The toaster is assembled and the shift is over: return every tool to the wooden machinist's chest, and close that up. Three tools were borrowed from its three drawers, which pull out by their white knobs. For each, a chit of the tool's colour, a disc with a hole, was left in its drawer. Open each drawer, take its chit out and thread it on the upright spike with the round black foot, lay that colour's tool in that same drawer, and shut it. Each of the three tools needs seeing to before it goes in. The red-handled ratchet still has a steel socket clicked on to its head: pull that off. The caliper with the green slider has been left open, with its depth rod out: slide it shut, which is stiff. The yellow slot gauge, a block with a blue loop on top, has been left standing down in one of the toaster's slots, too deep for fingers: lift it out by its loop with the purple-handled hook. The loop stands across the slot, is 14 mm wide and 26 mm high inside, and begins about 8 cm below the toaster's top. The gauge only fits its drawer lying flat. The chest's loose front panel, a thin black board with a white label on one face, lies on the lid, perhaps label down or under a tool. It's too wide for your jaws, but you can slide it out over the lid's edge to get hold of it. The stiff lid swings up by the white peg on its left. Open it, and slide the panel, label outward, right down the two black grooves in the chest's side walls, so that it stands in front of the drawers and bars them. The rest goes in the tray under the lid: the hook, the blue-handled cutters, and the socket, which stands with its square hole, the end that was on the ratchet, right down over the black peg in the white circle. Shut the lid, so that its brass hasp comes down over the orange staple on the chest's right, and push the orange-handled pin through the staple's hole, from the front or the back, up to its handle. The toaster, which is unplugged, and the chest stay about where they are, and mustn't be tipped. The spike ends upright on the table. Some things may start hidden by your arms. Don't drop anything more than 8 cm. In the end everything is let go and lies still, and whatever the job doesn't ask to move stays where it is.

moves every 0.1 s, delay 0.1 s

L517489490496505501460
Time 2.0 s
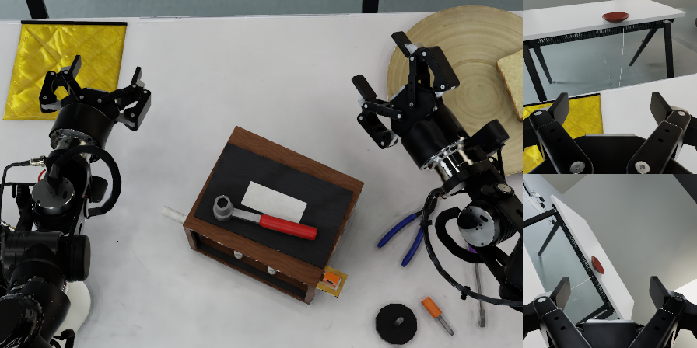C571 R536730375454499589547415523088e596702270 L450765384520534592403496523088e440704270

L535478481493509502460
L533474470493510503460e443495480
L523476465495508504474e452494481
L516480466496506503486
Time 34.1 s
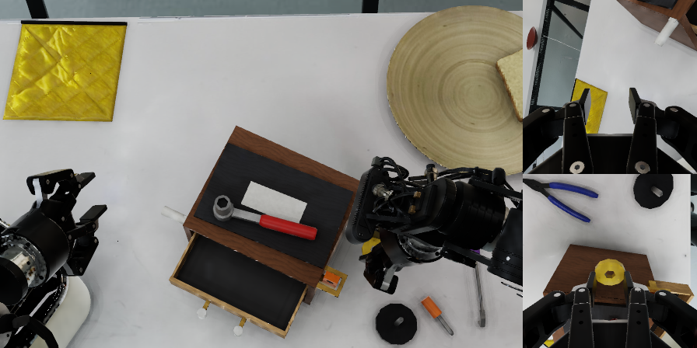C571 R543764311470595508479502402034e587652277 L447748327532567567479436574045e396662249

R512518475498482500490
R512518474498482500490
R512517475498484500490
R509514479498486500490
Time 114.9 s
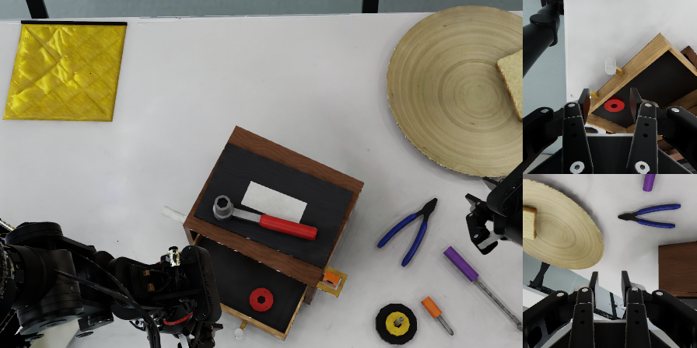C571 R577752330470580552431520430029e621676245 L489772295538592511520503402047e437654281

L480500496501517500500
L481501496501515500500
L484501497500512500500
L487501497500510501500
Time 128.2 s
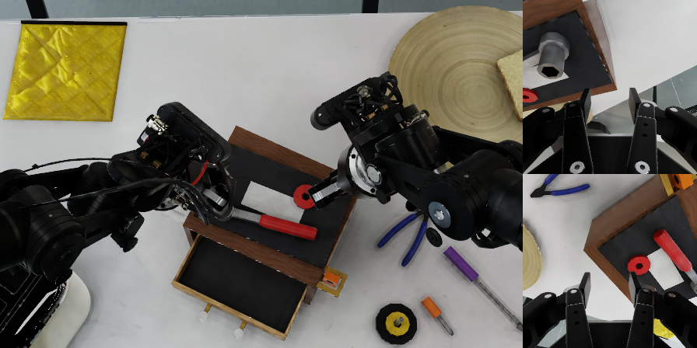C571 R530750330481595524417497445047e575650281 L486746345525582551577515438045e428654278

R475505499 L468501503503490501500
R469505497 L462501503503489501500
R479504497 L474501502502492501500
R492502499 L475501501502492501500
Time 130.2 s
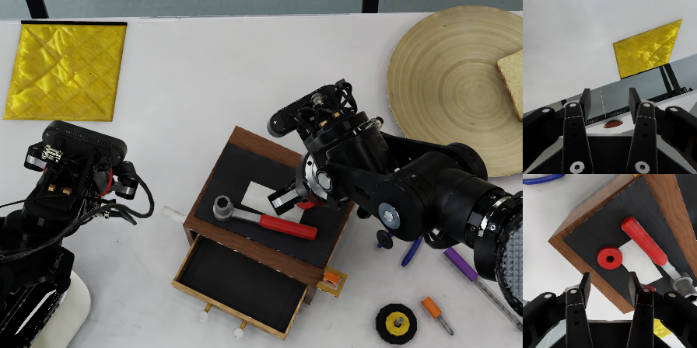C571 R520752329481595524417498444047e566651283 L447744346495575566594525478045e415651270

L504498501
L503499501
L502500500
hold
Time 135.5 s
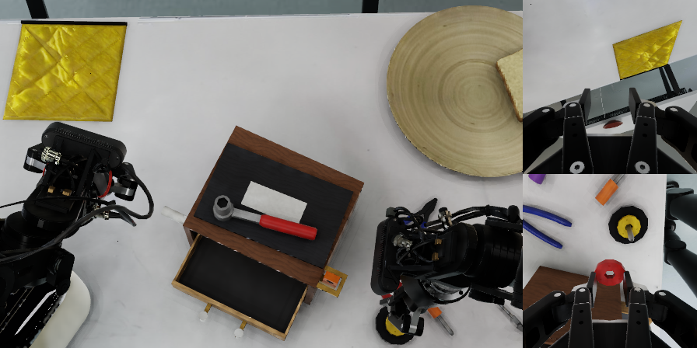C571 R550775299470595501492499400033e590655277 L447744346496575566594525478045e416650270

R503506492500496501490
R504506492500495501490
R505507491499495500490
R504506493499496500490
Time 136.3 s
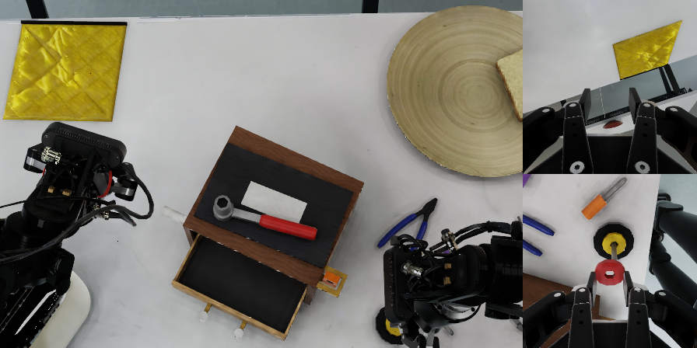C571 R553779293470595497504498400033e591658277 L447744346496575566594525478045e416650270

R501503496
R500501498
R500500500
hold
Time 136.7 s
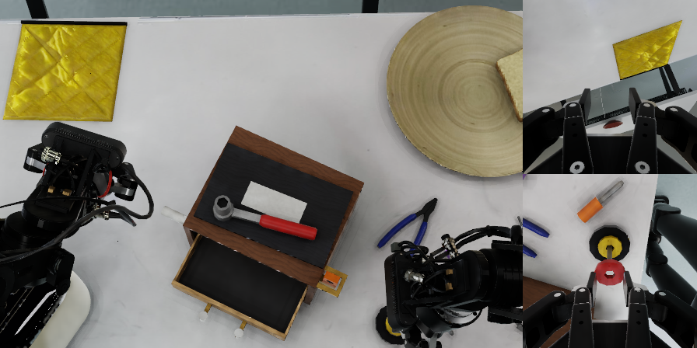C571 R553780292470595496506498400033e591659277 L447744346496575566594525478045e416650270

hold
R500503501
R500506501
R500508500
R499508500
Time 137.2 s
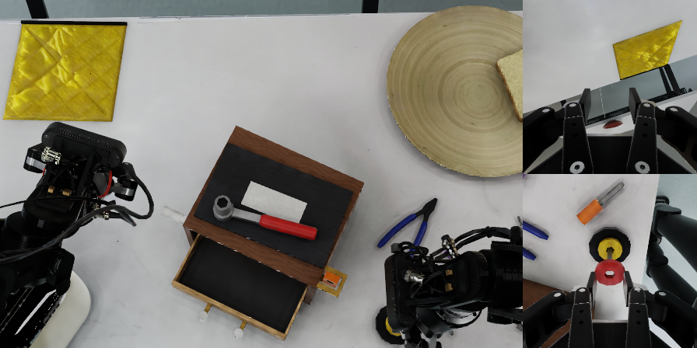C571 R554782292470595496506498400033e591660278 L447744346496575566594525478045e416650270

R499511501
R499513501
R499510500
R499508500
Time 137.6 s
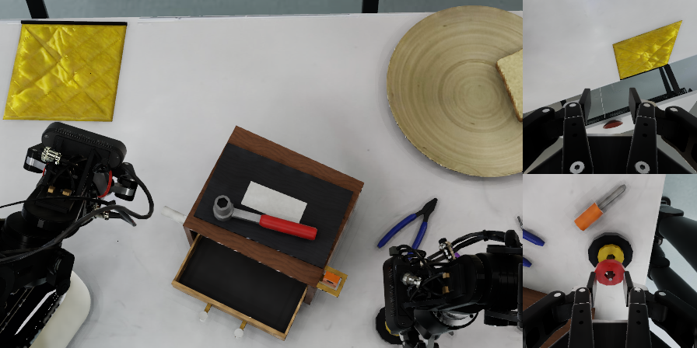C571 R554786292470595496506498400033e590663279 L447744346496575566594525478045e416650270

R499507501
R499508500
R498507500
R498507500
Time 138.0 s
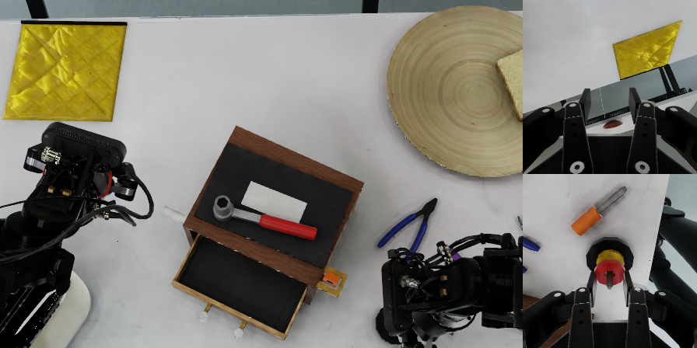C571 R554789292470595496506498400033e590666280 L447744346496575566594525478045e416650270

R499506501
R499504501
hold
hold
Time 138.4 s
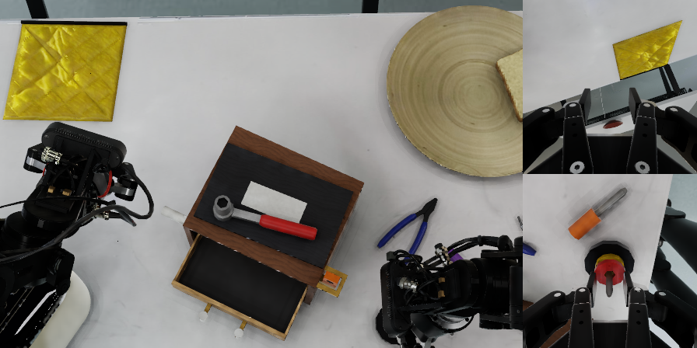C571 R554791292470595496506498400033e589667281 L447744346496575566594525478045e416650270

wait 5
R500500500500500500514
R500500500500500500513
R500500500500500500511
hold
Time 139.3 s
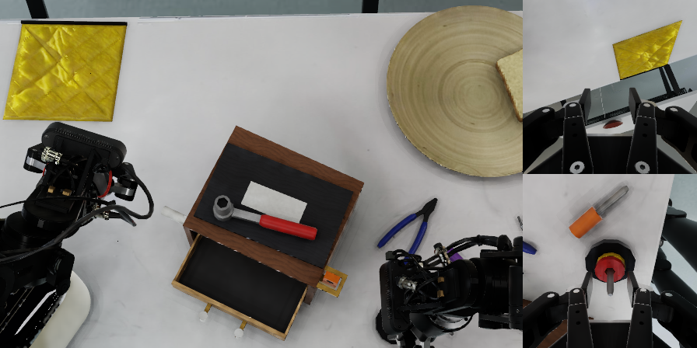C571 R553791292470595496506498400043e589667281 L447744346496575566594525478045e416650270

hold
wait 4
R504481500
R508462500
R507472504
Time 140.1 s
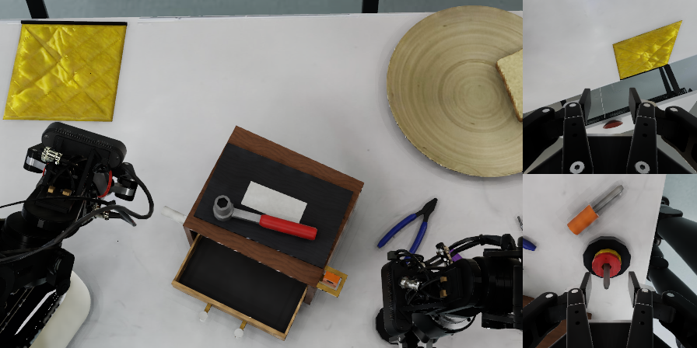C571 R554786291470595495507497400045e590665280 L447744346496575566594525478045e416650270

R503490504
R502499500
R502499500
R502499500
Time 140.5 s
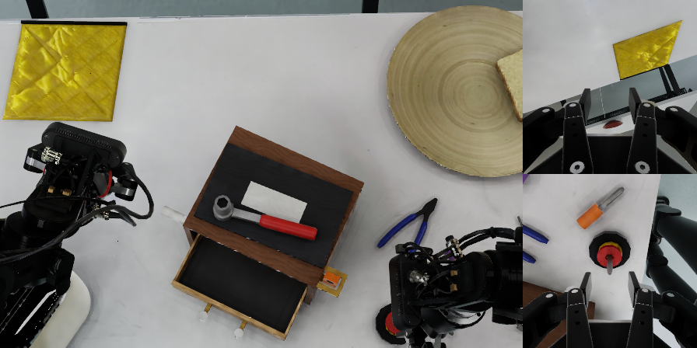C571 R555782292469595496506498400045e592660278 L447744346496575566594525478045e416650270

R502499500
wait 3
R491485512500502501493
R482470525501505503493
R477463535503506504495
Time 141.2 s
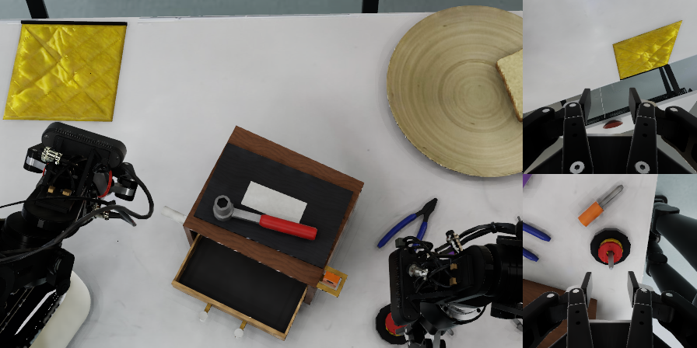C571 R552776296468595497503498400039e591657277 L447744346496575566594525478045e416650270

R478464534502506503500
R474466534503506503500
R471468532503506504500
R469476524502504504500
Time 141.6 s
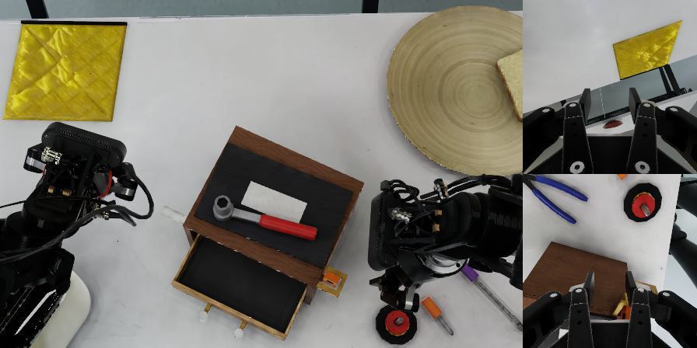C571 R541762309463593503492500400039e587651277 L447744346496575566594525478045e416650270

R469483519501503503500
R471488514501502503500
R469490513501502503500
R467491512500503503500
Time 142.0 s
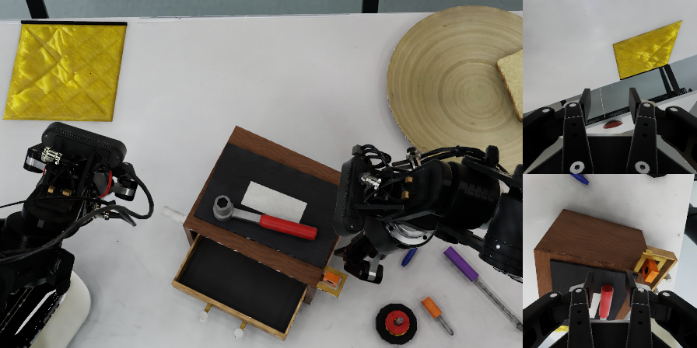C571 R531757315459591505488501401039e583650278 L447744346496575566594525478045e416650270

R467492510500502503500
R467493510501502503500
R466493509501503503500
R469495507500502503500
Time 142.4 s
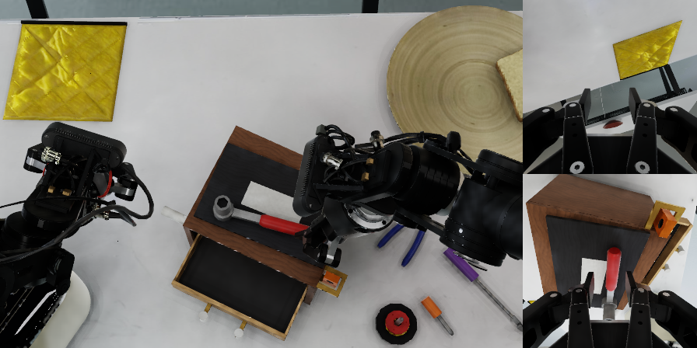C571 R517753319456589508483501401039e576651281 L447744346496575566594525478045e416650270

R480498504
R484499503500501502500
R483498503
R484498503500501501500
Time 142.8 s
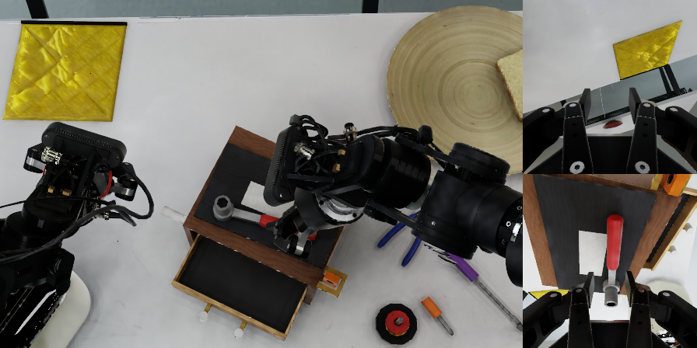C571 R509752321453588509481500402039e572652282 L447744346496575566594525478045e416650270

R486499502499501501500
R488499501499501502500
R490499501
R492500501
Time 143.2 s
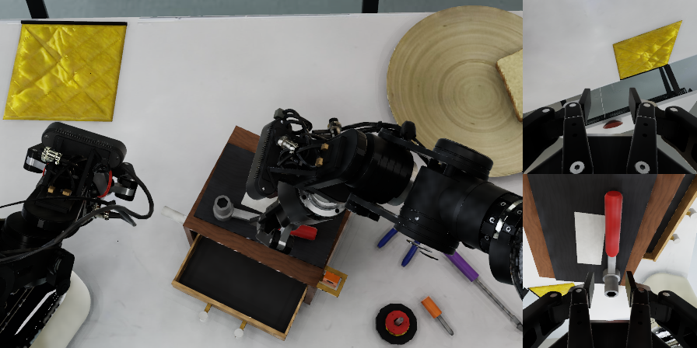C571 R504751322452587510480500402039e569653283 L447744346496575566594525478045e416650270

R491500501
R491500500500501501500
R492500500
R496501499
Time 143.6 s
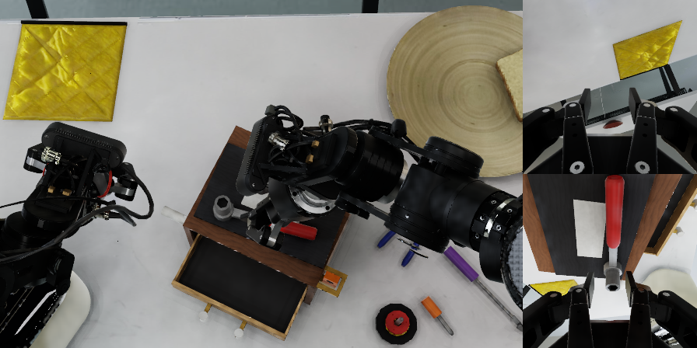C571 R501750323451587511479500402039e567653284 L447744346496575566594525478045e416650270

R498501499
R498501499
R498501499
R498501498
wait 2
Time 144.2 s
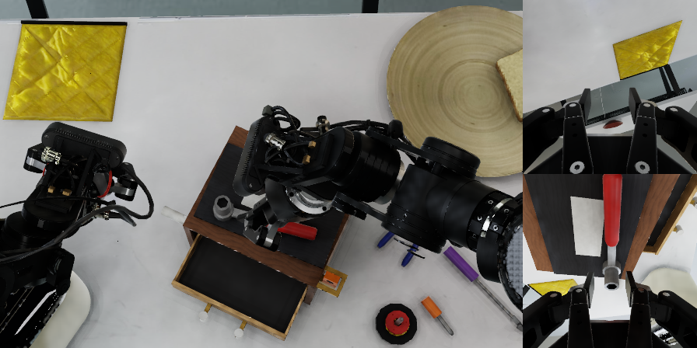C571 R500750323451587510479500402039e566654284 L447744346496575566594525478045e416650270

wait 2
R498509500
R496515501
R496517501
R498514501
R499511501
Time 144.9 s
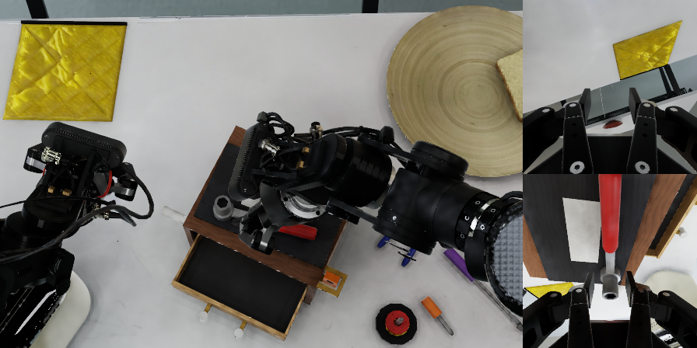C571 R499755323451587510478499402039e565657285 L447744346496575566594525478045e416650270

R499507501
R499506501
R499507501
R500507502
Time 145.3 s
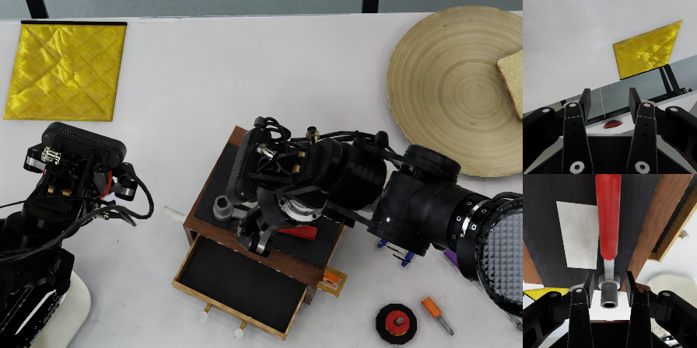C571 R498758323451587510479499402039e564659286 L447744346496575566594525478045e416650270

R500507502
R500506501e502509502
R500504500e503507501
hold
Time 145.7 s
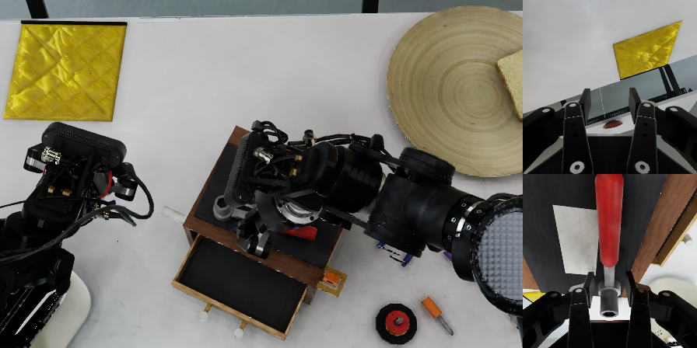C571 R497761323451587510479499402039e564662286 L447744346496575566594525478045e416650270

R501499503
R501499503
hold
hold
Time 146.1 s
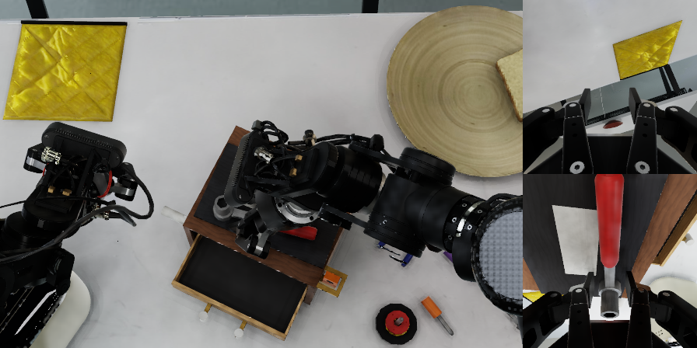C571 R497761323451587510479499402039e564662287 L447744346496575566594525478045e416650270

hold
R501500500499500500461
R500500500499500500461
R500500501500500500474
R500500500500500500489
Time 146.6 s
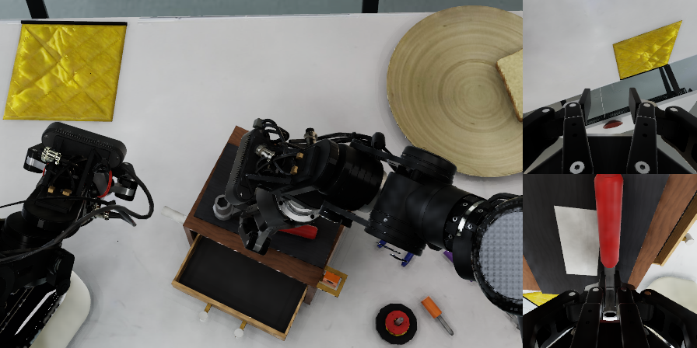C571 R498761324451587510479499402011e564662287 L447744346496575566594525478045e416650270

R500500500500500500489
R500500500500500500489
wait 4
L503500495497495495492
L506501489494490490492
L505500487493488489495
L504501486492487490500
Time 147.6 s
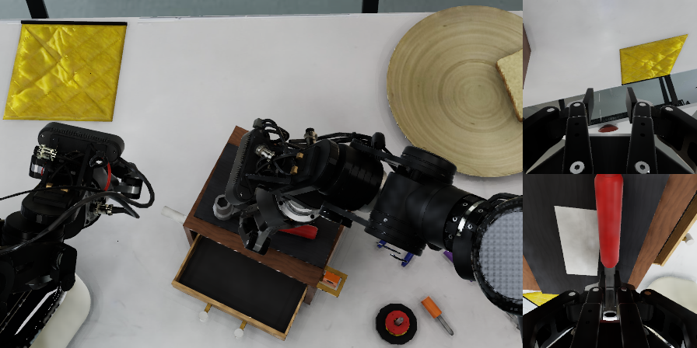C571 R498761324451587510478499402011e564662287 L449744344497579562598515486038e415649269

L505501487492487490500e502493499
L505501487492488489500e503491499
L509496490494489489500
L508496489494488490500
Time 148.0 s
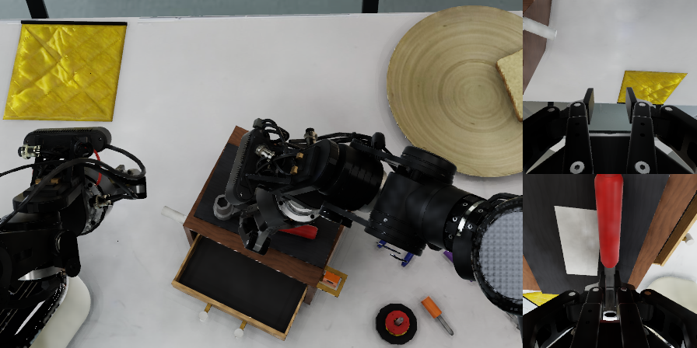C571 R498761324451587510478499402011e564662287 L451746337500586551600498504038e415648268

L506498487493488490500
Re505504500 L506499487492488489500
Re505504500 L505500487492487489500e500493497
L504500487492487490500e502491498
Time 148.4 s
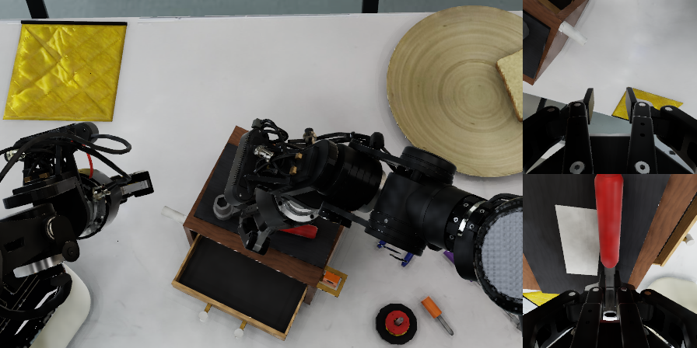C571 R498761324451587510479499402011e565663287 L453747330507591540594481527038e413647266

L510494491494489490500
L509496490493489489500
L506498488492488489500
L504500487492487490500e497496496
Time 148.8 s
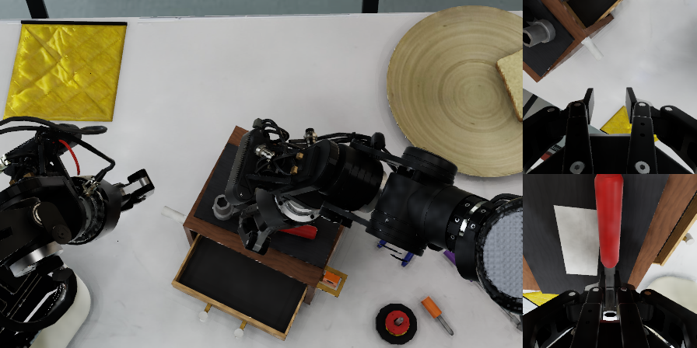C571 R498761324451587510479499402011e565663287 L458746325516593532584470545038e412645265

L505499487492487490500e499495497
L509495490492488490500
L508495490492488490500
L506498489492488490500
